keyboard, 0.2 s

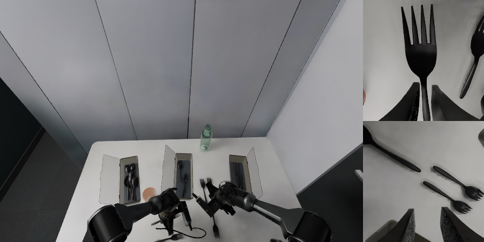R 171 868 297, -3 97 23, -66 -19 73, 26. L -74 911 226, -16 99 -5, 34 0 -94, 10. Camera 976, 0 73 68, 100 -1 0

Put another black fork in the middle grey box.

R> d6 f10 s25 q20 l5 L> d6 r7 w3 i1 x10
